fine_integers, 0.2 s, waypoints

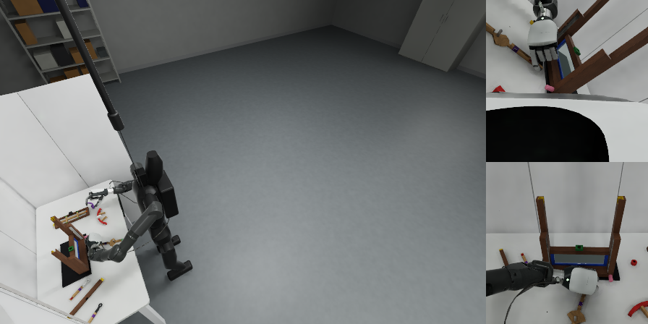R 401 -263 163, 54 80 -26, 67 -21 72, 44, tips -61 120 175, -55 187 167, -41 122 106, -58 127 97, -85 124 93. L 498 -28 9, 63 -25 -73, -36 -93 1, 12, tips -6 136 182, -6 168 178, 5 124 115, 24 130 113, 45 130 116. Camera -29 1224 1692, -37 -59 -72, -84 53 0
40061,-26337,16258,-14953,-19123,-18525,4361,-6101,12011,17482,-5511,18679,16682,-4067,12193,10568,-5849,12722,9724,-8518,12383,9265,49817,-2802,855,27488,-5039,10821,1164,-635,13626,18230,-590,16795,17779,466,12368,11459,2354,12964,11272,4456,13030,11646

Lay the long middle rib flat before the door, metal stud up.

40056,-26360,16236,-14948,-19105,-18531,5046,-6099,12019,17481,-5507,18650,16682,-4067,12193,10568,-5849,12722,9723,-8517,12383,9263,49817,-2802,855,27497,-5011,10809,1367,-636,13656,18216,-592,16739,17759,466,12368,11456,2354,12964,11272,4456,13030,11646
